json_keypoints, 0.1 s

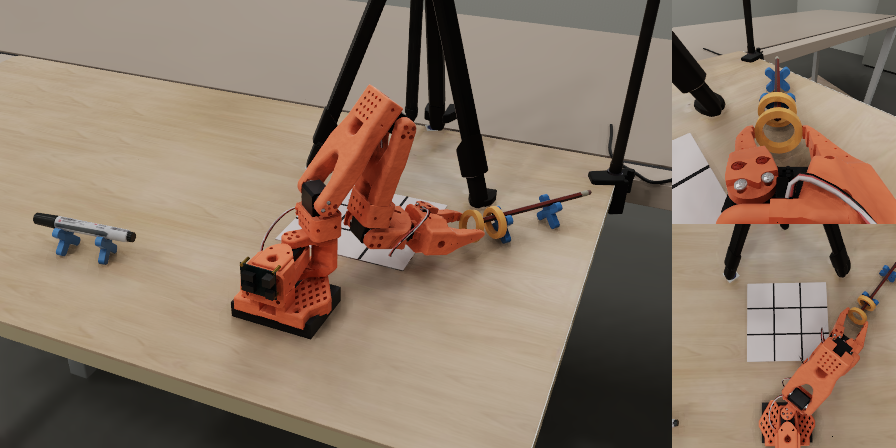R 189 -149 35, 74 -62 -25, -65 -76 -1, 40. Camera -677 -368 565, 78 36 -51, 42 -91 0
{"arm": {"points": [99.8, -74.2, 65.0, 208.0, -126.4, 35.7, 169.5, -171.8, 35.0]}}

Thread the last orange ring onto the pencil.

{"arm": {"points": [100.1, -74.2, 64.4, 204.4, -131.1, 35.0, 173.7, -167.2, 34.4]}}
